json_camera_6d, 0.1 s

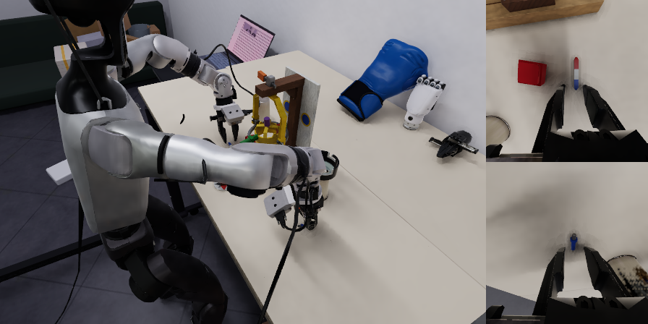R 150 136 710, 17 73 66, -16 -64 75, 29. L -39 -72 951, 13 91 38, -91 26 -31, 27. Camera 585, -1 -76 -65
{"right": {"position": [0.150, 0.136, 0.710], "rotation": [-0.973, 0.230, -0.005, -0.156, -0.644, 0.749], "gripper": 0.029}, "left": {"position": [-0.039, -0.072, 0.951], "rotation": [0.383, 0.310, -0.870, -0.914, 0.263, -0.309], "gripper": 0.027}}

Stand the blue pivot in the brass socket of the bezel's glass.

{"right": {"position": [0.150, 0.141, 0.712], "rotation": [-0.974, 0.228, -0.008, -0.155, -0.638, 0.754], "gripper": 0.025}, "left": {"position": [-0.041, -0.067, 0.951], "rotation": [0.387, 0.300, -0.872, -0.913, 0.257, -0.317], "gripper": 0.028}}
